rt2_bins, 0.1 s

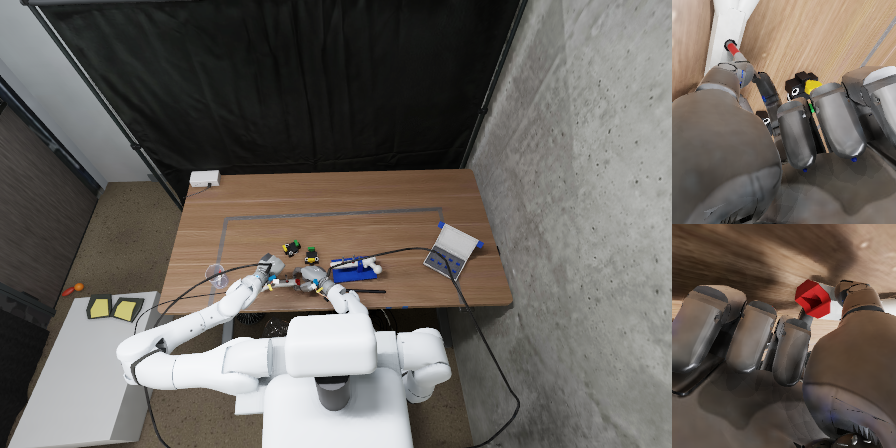R 413 160 15, -1 59 -81, -100 -1 1, 26, tips -61 -146 232, -59 -181 233, -30 -144 134, -9 -147 131, 10 -154 123. L 414 229 85, 16 26 -95, 96 -28 9, 4, tips -55 161 218, -56 175 221, -30 153 127, -9 155 123, 10 161 115. Camera -190 -2 1392, 54 -2 -84, -5 -100 -1

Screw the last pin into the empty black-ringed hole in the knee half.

0 128 128 128 128 128 128 255 128 128 128 128 128 128 128 128 128 128 128 128 128 128 128 128 128 128 127 128 113 255 128 128 128 128 128 128 128 128 128 128 128 128 128 128 128
